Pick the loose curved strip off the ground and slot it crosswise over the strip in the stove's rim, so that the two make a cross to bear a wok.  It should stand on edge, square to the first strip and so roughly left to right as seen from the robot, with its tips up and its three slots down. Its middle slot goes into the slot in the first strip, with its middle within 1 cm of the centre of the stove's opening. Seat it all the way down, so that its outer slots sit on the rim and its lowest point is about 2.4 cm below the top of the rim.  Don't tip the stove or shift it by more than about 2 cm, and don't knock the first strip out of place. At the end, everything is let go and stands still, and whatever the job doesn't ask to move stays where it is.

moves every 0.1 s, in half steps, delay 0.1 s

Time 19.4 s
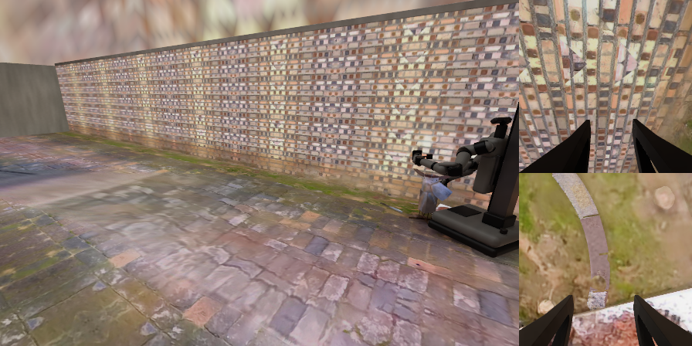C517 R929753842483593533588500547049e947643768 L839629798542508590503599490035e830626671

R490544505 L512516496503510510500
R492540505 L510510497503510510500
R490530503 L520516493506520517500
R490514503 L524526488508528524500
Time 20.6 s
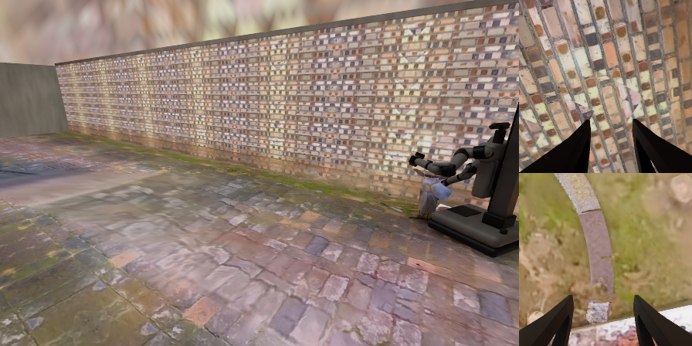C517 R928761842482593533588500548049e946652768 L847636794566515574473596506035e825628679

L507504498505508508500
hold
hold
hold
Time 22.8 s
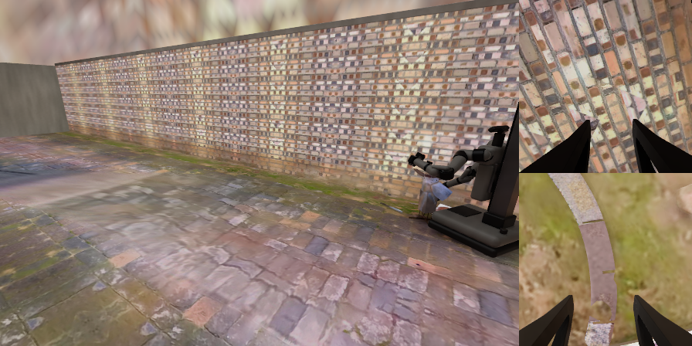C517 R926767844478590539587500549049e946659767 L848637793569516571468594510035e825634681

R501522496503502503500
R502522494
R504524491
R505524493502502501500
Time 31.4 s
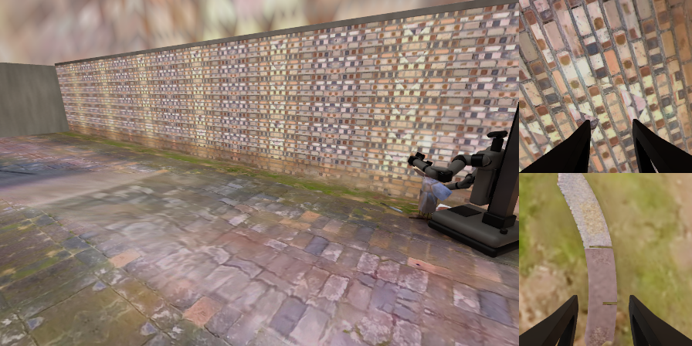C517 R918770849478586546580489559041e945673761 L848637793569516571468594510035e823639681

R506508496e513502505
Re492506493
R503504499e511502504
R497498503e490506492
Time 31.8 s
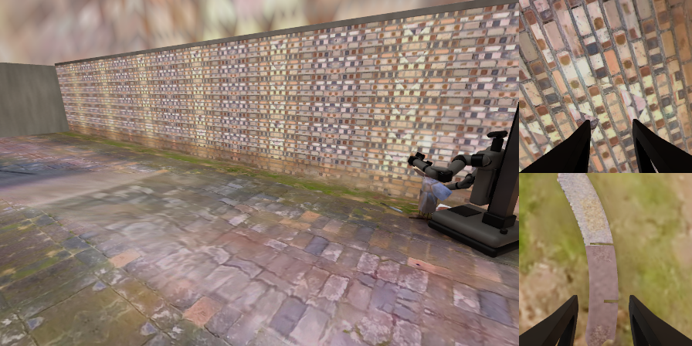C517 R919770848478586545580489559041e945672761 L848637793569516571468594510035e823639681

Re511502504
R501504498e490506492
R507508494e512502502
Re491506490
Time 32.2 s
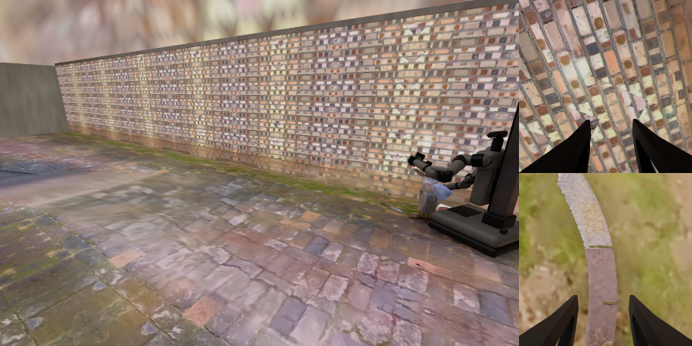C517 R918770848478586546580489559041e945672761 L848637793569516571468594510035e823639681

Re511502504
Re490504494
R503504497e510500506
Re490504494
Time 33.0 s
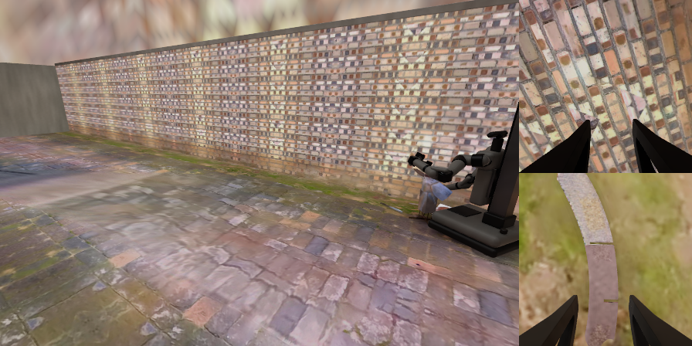C517 R919770848478586545580489559041e945673761 L848637793569516571468594510035e823639681

Re511502504
R503504499e490504492
R502508494e511502504
R499502497e490506492
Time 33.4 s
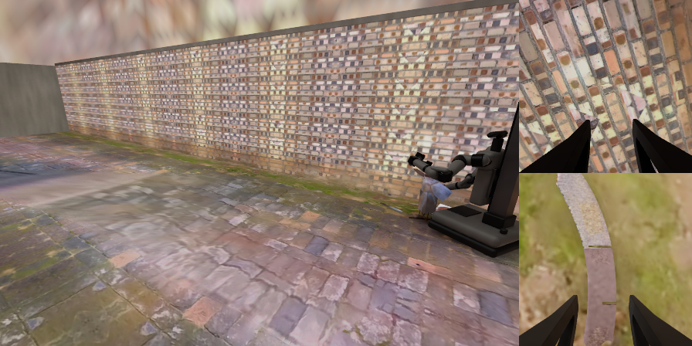C517 R919770848478586546580489559041e945672761 L848637793569516571468594510035e823639681

Re511502504
Re491504495
R503508497e510500506
R498504499e490504494
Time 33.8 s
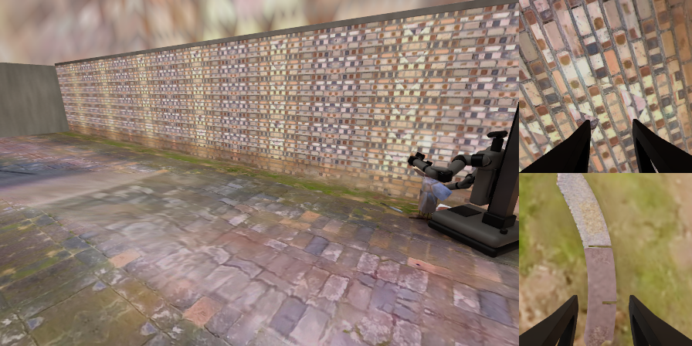C517 R919770848478586546580489559041e945673761 L848637793569516571468594510035e823639681

Re512502502
R499498504e491506490
R505504498e514502503
R500506494e491506490
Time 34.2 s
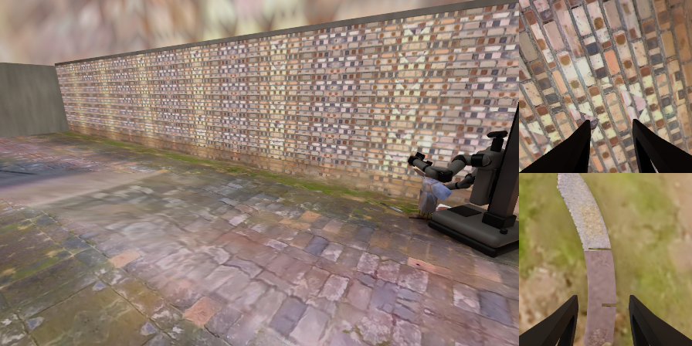C517 R918769849478586546580489559041e945672761 L848637793569516571468594510035e823639681

R504508495e512502502
R500502500e490504492
Re513502505
R499498504e492506493
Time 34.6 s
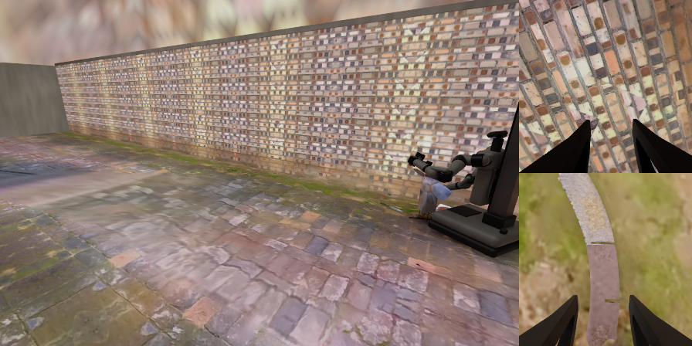C517 R918770848478586545580489559041e945673761 L848637793569516571468594510035e823639681

R505504498e511502504
R501504496e491506490
R501506496e511502504
Re490504494
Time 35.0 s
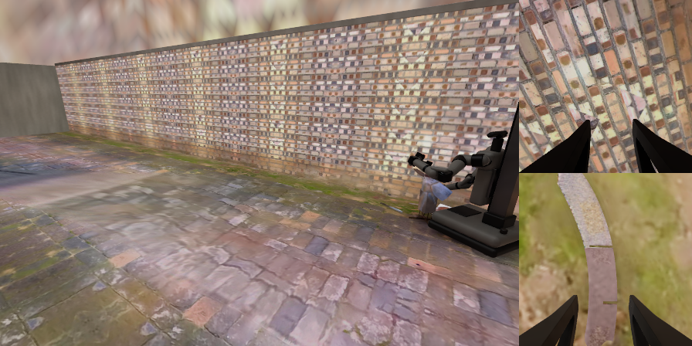C517 R919770848478586546580489559041e945673761 L848637793569516571468594510035e823639681

R503504499e511502504
Re490506492
R503504499e513502505
R499504497e490506492
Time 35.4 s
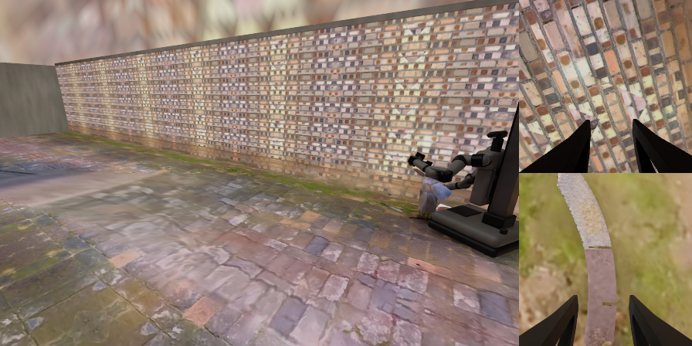C517 R918770849478586546580489559041e945672761 L848637793569516571468594510035e823639681

R504506495e512504502
Re493506491
R503504499e511502504
Re490504494
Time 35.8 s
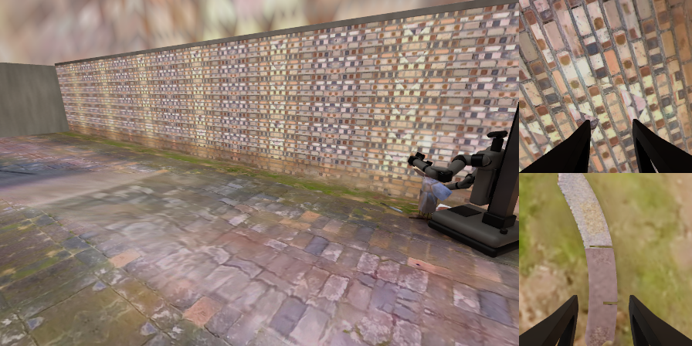C517 R919770848478586546580489559041e945673761 L848637793569516571468594510035e823639681

R501504496e511502504
Re491506490
R504504500e511502504
R503504499e490504494
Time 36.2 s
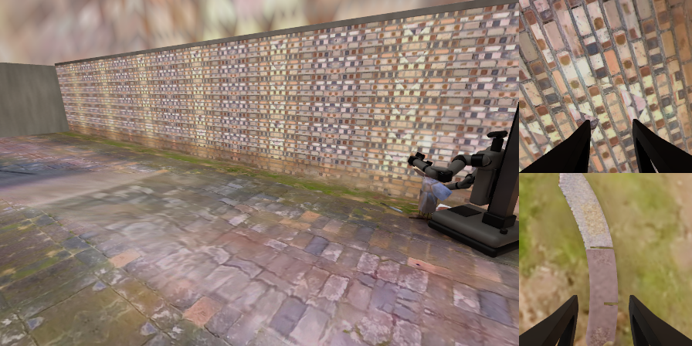C517 R918770849478586546580489559041e945673761 L848637793569516571468594510035e823639681

R501506496e511502504
Re490506492
R503504499
hold
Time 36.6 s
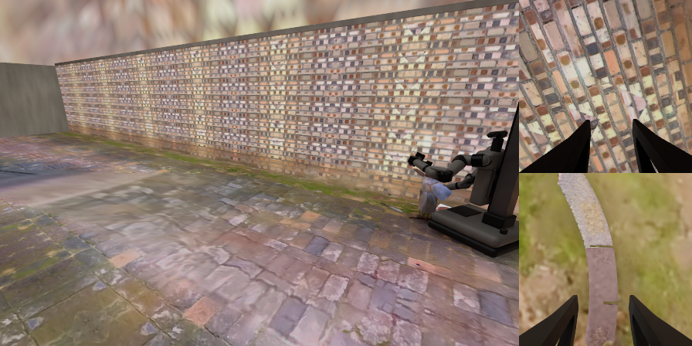C517 R919770849479586546580488559041e945673761 L848637793569516571468594510035e823639681

R489504496
hold
R504504500
R504502501
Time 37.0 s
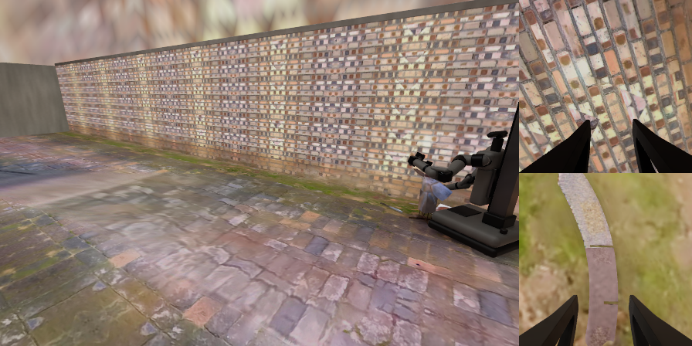C517 R918770848478586545580489559041e944673760 L848637793569516571468594510035e823639681

hold
hold
hold
hold
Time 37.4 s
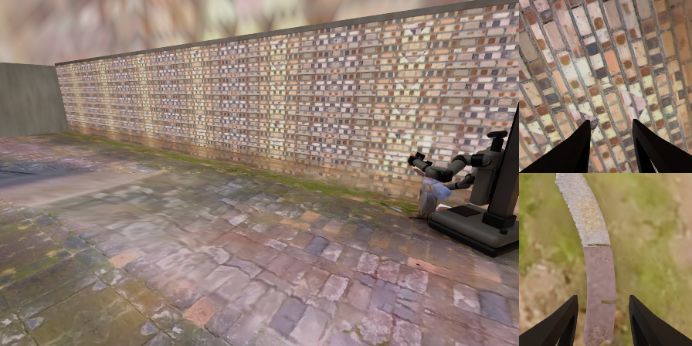C517 R919770848478586546580489559041e944672761 L848637793569516571468594510035e823639681

hold
R500500500494500493500
R501502498487502489500
R499496504483504487500
R496486516486502486500
R497488518486502486500
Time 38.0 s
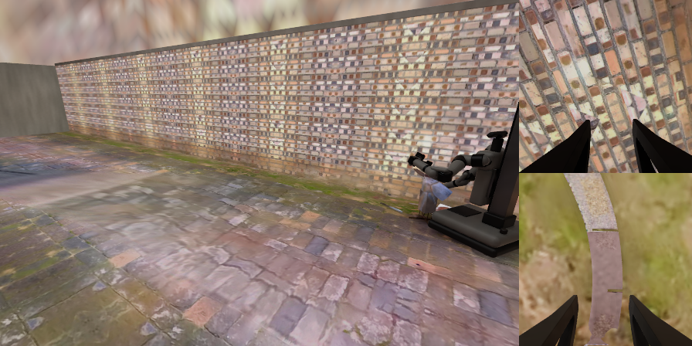C517 R919771847485592537580490559041e942667768 L848636793569515571469595510035e823639681

R497500507484502485500 L502506501
R496508499482502486500 L502506501
R496508500482500486500
R496504505483500487500
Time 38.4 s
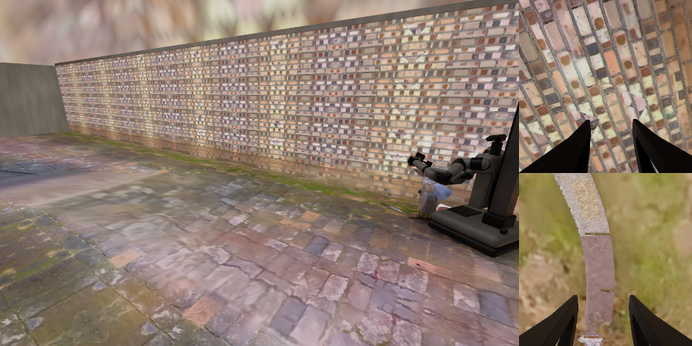C517 R919769847495596526580489559041e939666773 L848637793569516571469594510035e822642681

R497502507484502485500
R497506503490502492500
R495510502 L497496501
R501508503 L498490499
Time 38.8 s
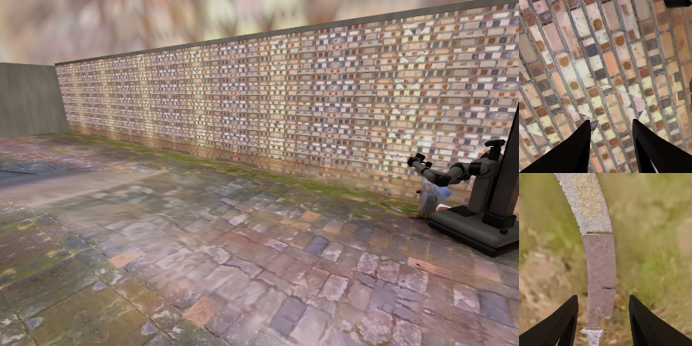C517 R919769848501598517579489560041e936669776 L848639793569516571468594510035e820647681

R504504501 L500484500
L500486500
L500494500
hold
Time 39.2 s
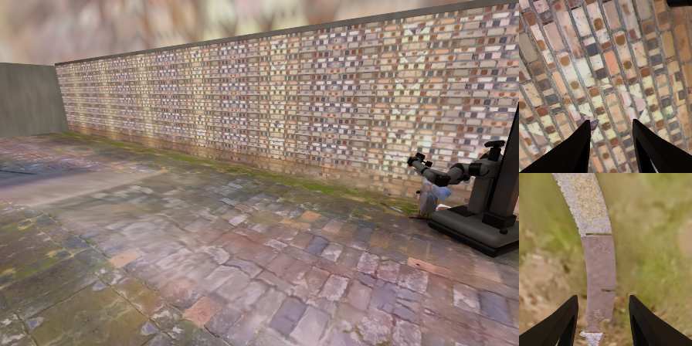C517 R919770848501598517579488560041e936670776 L848637793569516571468594510035e820647681

hold
hold
hold
R499504502509498505500
R504506506515498510500
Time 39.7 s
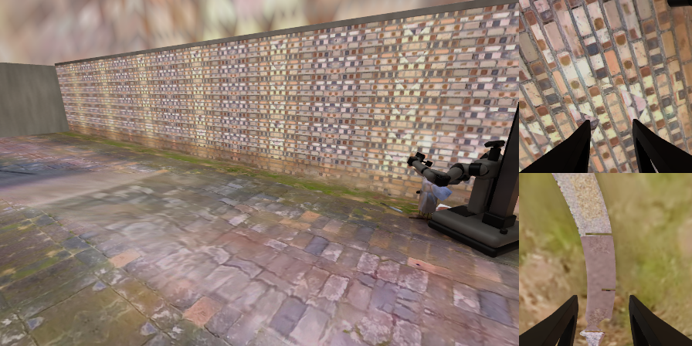C517 R919770849501598518580488559041e936672775 L848637793569516571468594510035e820646681

R503504493513496509500 L503496499
R507514481513498511500e532580422 L503496499
R510524478514498514500
R510522485518496515500
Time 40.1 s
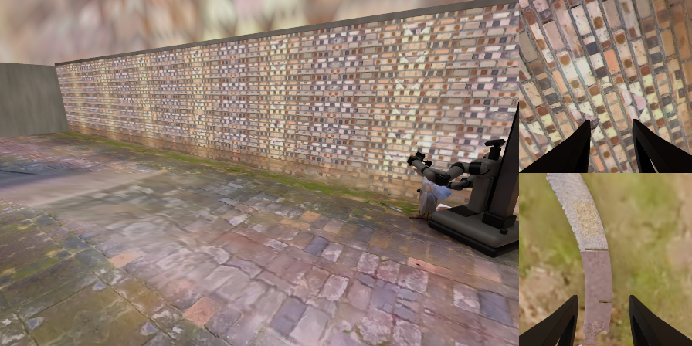C517 R918768850492595530579487560041e940684763 L848636793569516571468594510035e820645681

R507514494520496514500
R500514494517496513500
R500516494513496511500
R505516498512498507500
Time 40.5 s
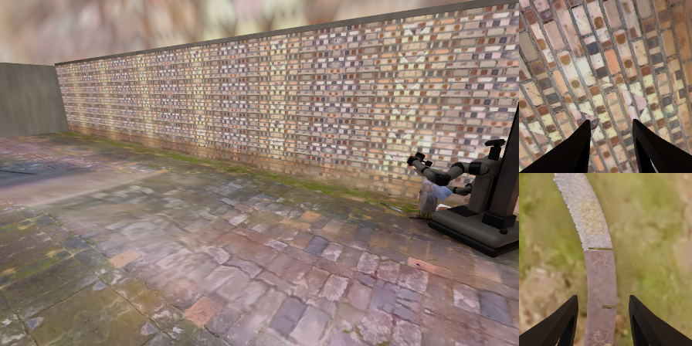C517 R917771849481589541579489560041e944692753 L848636793569516571468594510035e820645681

R507516498510500506500
R507510498507500503500
R505504498
hold
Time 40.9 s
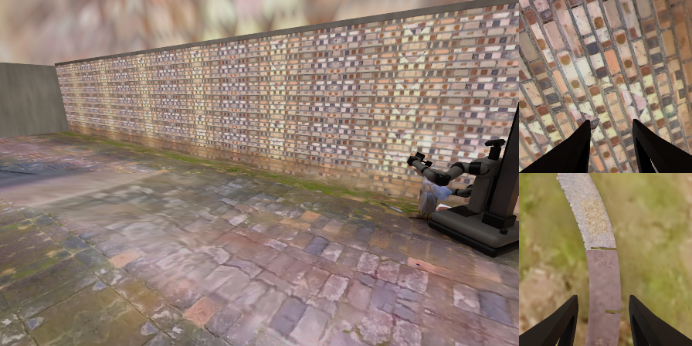C517 R918774849478586546579488561041e945694751 L848636793569516571468594510035e820646681

R503496503
R503498503
R503498503
hold
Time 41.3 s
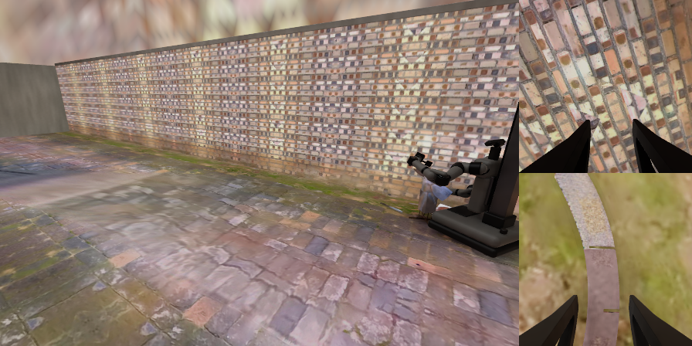C517 R918773849478586546579488560041e945694750 L848636793569516571468594510035e820646681

hold
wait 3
R501502498
R501506498
R501506498
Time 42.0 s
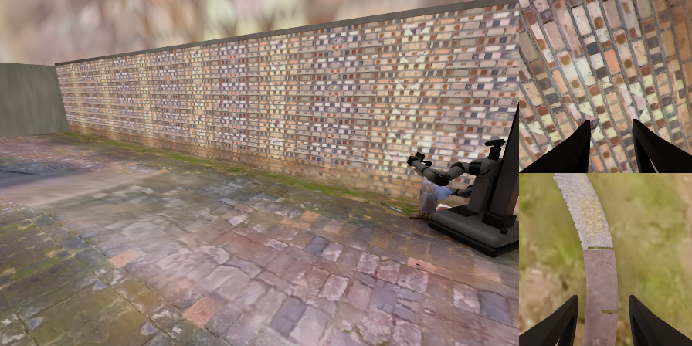C517 R918774849478586547579487560041e946694750 L848636793569516571468594510035e820646681

R502506501
R499502504
R499500504
R497500501
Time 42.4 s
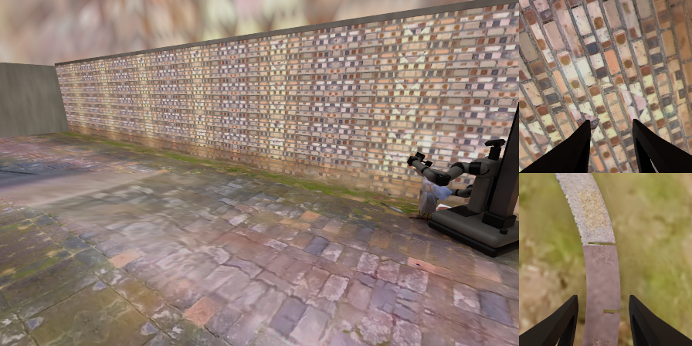C517 R919776849478586546579487560041e946694751 L848636793569516571468594510035e820646681

R499500502
R499500502
R499500502
R497502501
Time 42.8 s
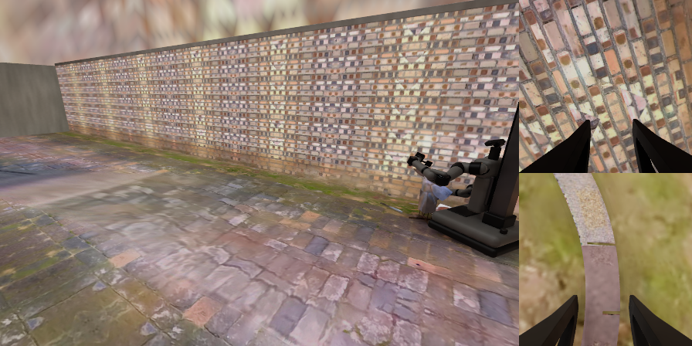C517 R919776849478586547579487560041e946694752 L848637793569516571468594510035e820646681

R498504499
R500500500
R500500500500500500500
R497496501
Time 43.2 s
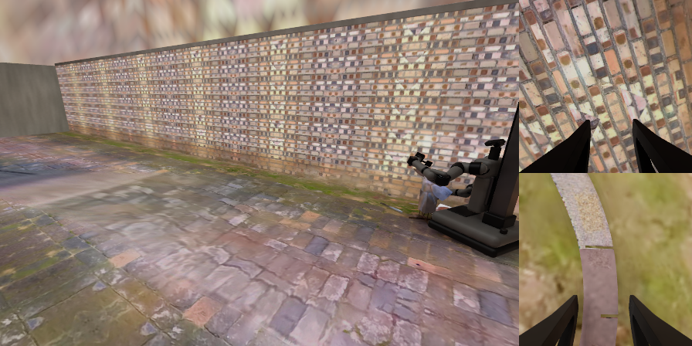C517 R919776850478585547579487560041e946693752 L848636793569516571468594510035e820646681

hold
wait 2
R495500496500500500494
R495502496500500500494
R495502496500500500461
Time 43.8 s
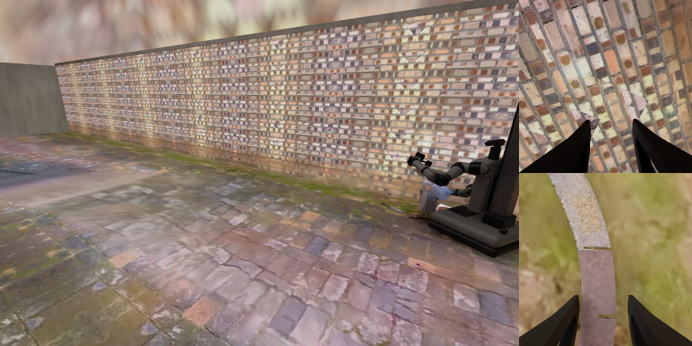C517 R919776850478585548579486560037e946693752 L848636793569516571468594510035e820646681

R497502497500500500465
R498500499500500500473
R498500499500500500473
R497500497498500499473
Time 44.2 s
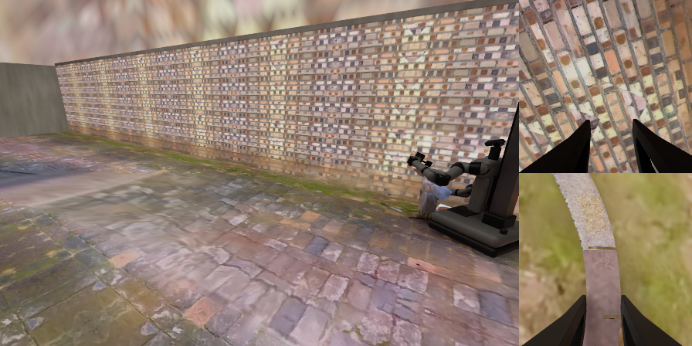C517 R918776850478585548579486560028e945693752 L848636793569516571468594510035e820646681

hold
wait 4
R499496504501500503490
R496492509
R495490513
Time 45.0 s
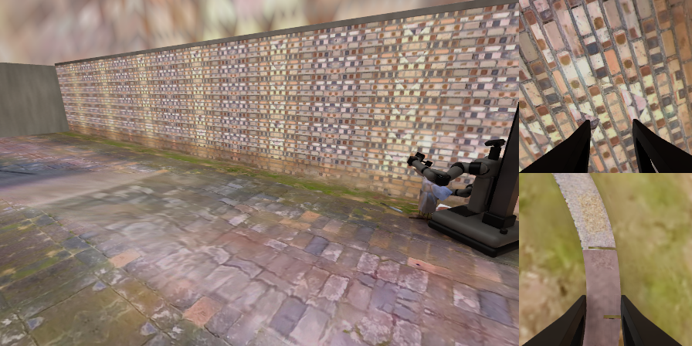C517 R918776850478585548579487560028e945693752 L848636793569516571468594510035e820646681

R493492512503500503490
R492490516
R492488516
R491486518
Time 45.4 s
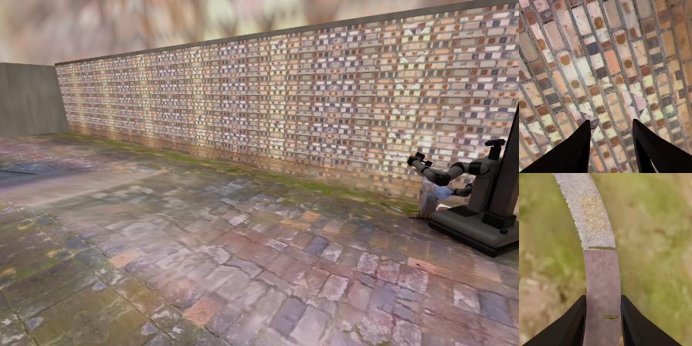C517 R917776851477585548579487560028e944692754 L848636793569516571468594510035e820646681

R492486521506500502490
R491484522507500503490
R491484522507500505490
R489482524505500504490
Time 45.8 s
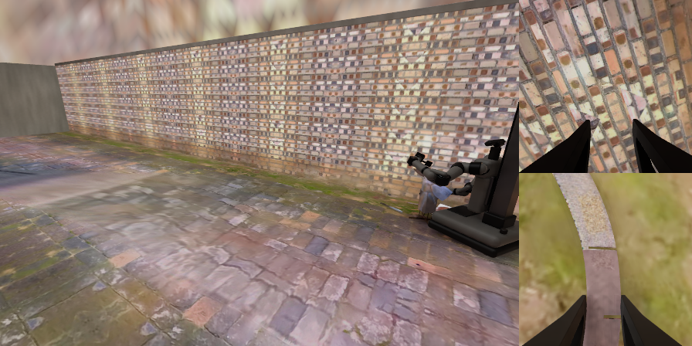C517 R916776853476584549579487561028e944691756 L848636793569516571468594510035e820646681

R491480522
R491478524507500503490
R490478526509502505490
R491478524509502505490
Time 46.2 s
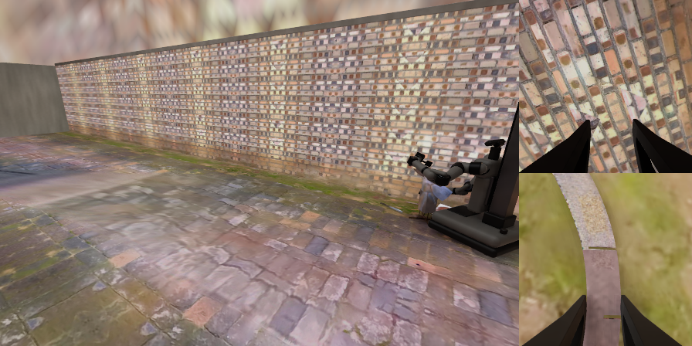C517 R915775855475583550579487560028e943689758 L848636793569516571468594510035e820646681

R489478524507500505490
R490478522507500505490
R493474525507500505490
R491476524509500505490
